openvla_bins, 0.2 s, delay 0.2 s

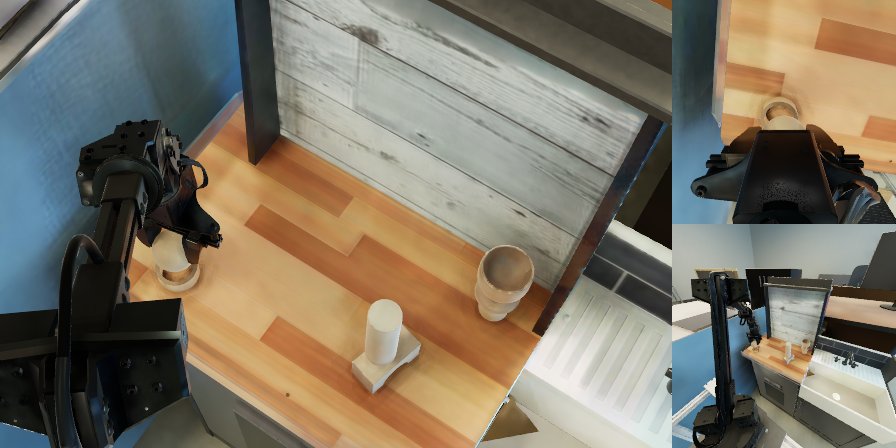R -148 13 855, 1 45 89, 92 34 -18, 39. Camera 844, 0 -44 -90

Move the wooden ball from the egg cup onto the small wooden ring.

128 128 128 128 128 128 125
